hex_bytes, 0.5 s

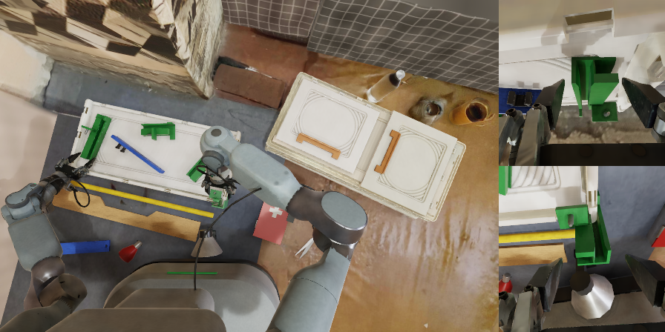R -123 981 -19, -9 87 -48, 98 -2 -22, 69. L -671 1094 135, 25 70 67, -94 0 34, 63. Camera 1137, -2 100 9, 100 2 0

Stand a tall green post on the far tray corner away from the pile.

8008008008008008005177F97F48A88057FE7FB661
